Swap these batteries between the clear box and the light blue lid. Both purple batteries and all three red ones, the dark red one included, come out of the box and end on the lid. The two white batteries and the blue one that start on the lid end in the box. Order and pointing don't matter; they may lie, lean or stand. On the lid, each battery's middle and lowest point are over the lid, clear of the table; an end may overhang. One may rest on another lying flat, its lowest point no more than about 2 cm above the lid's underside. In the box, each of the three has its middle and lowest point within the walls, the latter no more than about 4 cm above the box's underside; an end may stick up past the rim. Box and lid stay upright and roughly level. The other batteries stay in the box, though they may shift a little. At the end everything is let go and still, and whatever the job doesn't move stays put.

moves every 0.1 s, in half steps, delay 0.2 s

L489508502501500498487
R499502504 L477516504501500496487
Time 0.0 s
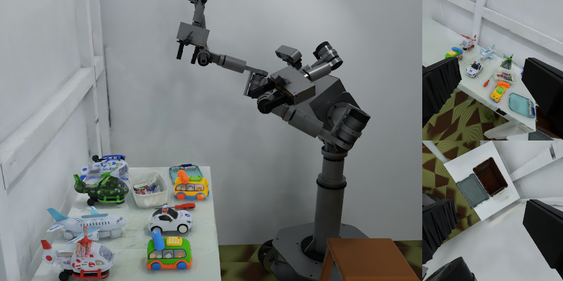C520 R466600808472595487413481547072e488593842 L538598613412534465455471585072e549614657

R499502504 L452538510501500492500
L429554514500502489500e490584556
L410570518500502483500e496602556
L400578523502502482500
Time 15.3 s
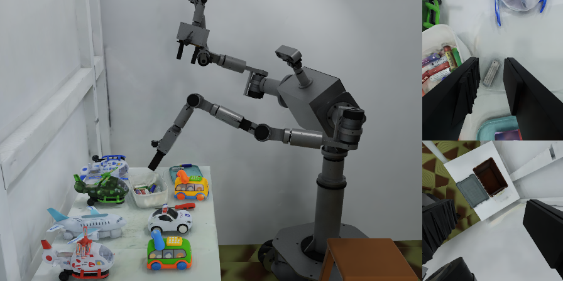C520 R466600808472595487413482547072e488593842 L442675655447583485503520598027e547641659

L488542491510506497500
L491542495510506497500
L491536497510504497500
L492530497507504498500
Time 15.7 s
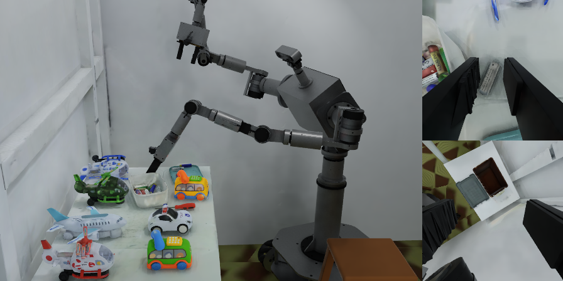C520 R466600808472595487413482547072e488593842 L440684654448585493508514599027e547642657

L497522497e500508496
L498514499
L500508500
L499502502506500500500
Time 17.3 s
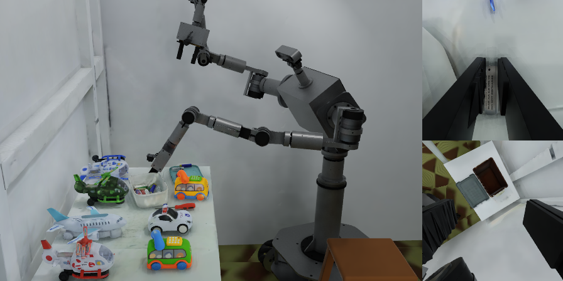C520 R466600808472595487413482547072e488593842 L438688655447585503510503599013e547643654

hold
L500500500500500500506
hold
L500486500
L499474502
L499444504500498504500
L500420504500494506500e498470506
L496424494499484508500
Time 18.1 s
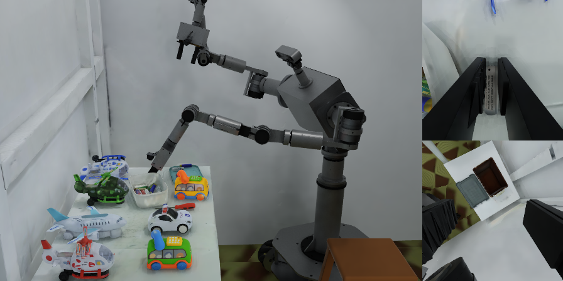C520 R466600808472595487413482547072e488593842 L438685655447585503509503600013e547641654

L493434485501476509500
L484460456502472511500
L477482430499470515500
L477496419499470515500
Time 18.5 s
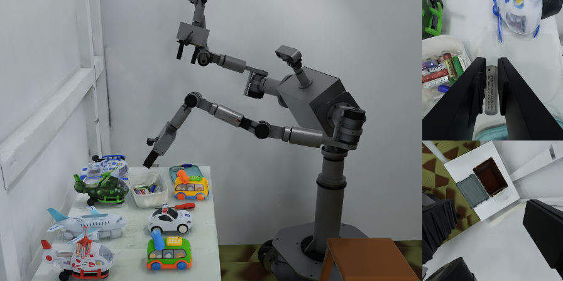C520 R466600808472595487413482547072e488593842 L437670652442581496495502600013e547637654

L476502414501470513500
L483502436501478509500
L492500465500486506500
L495500483499492504500
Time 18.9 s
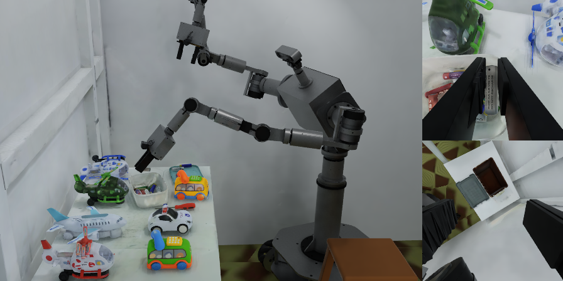C520 R466600808472595487413482547072e488593842 L432669633436575481471500596013e547638651

L500500496
hold
hold
hold
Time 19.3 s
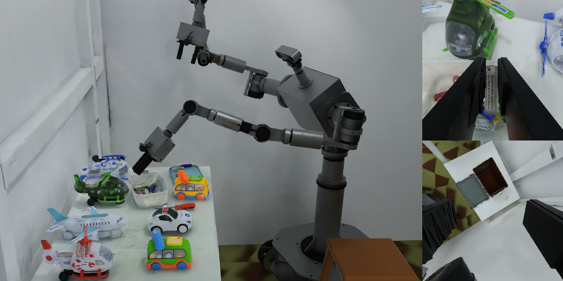C520 R466600808472595487413482547072e488593842 L431668631435573478468500595013e547638650

hold
L499510502
L500522504
L500534504501500498500
L500544504
L501544503501500496500
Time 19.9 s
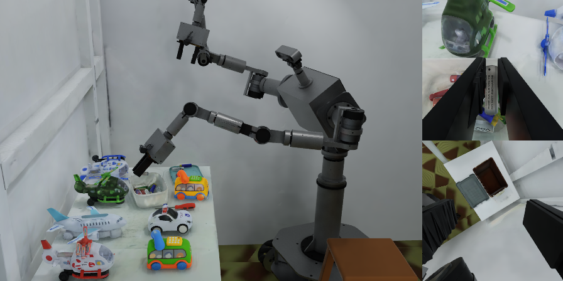C520 R466600808472595487413482547072e488593842 L431671632435573478468499595013e547640650

L502542501e501514503
L500530500
L499522502
L502514501
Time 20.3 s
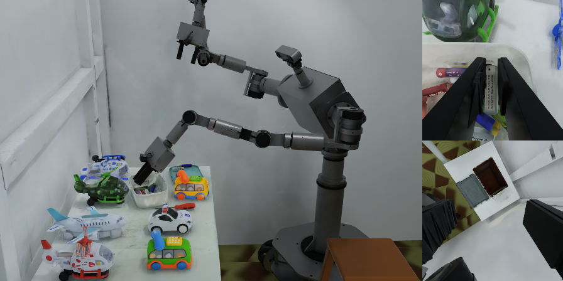C520 R466600808472595487413482547072e488593842 L431680632436574479468500595013e547645650

L500508500
hold
hold
hold
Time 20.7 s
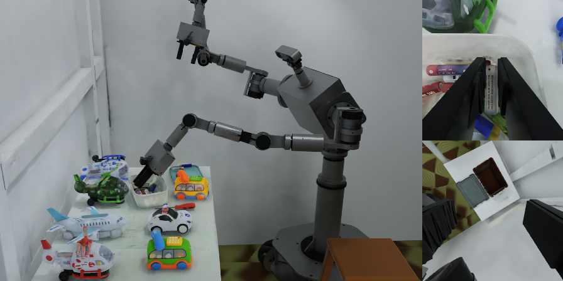C520 R466600808472595487413482547072e488593842 L431682632437574479468500595013e548646650

hold
L500500500498500499514
L500500500498500499508
hold
hold
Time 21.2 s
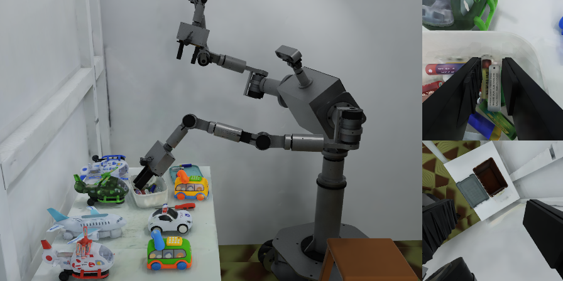C520 R466600808472595487413482547072e488593842 L431683632437575478468500595022e548646651

hold
hold
hold
L511490493
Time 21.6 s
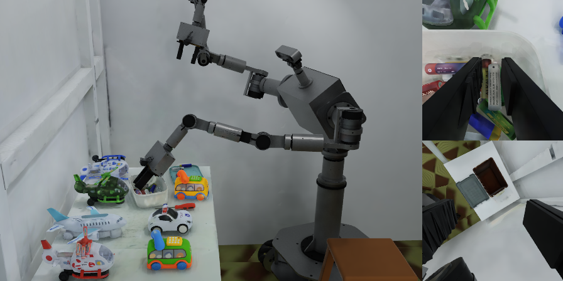C520 R466600808472595487413482547072e488593842 L431683632437575478468500595021e548647650

L522480487
L541466470504502495500
L559450456506502489500
L564460442507500486500
L566480437509500480500
